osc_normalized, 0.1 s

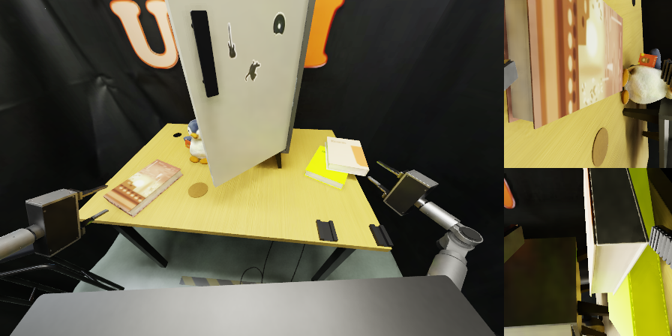R 633 -548 85, 95 31 -4, -5 2 -100, 80. L 512 515 110, 88 -11 -45, 42 -25 87, 92. Base. Head -2 42. Camera 142 -3 578, 74 -2 -67, -4 -100 -1

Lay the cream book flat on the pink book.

[0.000, 0.001, -0.011, -0.003, -0.002, 0.003, -0.73, 0.000, 0.000, 0.000, 0.000, 0.000, 0.000, -1.00, 0.000, 0.000, 0.000, 0.000, 0.000]
